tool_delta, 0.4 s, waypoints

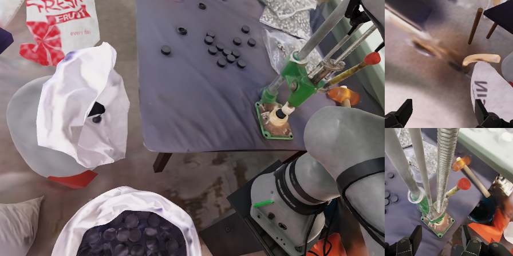R 464 271 450, 40 86 30, 73 -10 -67, 61. L -583 295 -97, -27 89 38, 82 0 58, 89. Camera 690, 25 82 51, 96 -29 0

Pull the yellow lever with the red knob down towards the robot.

R538566482530482476499
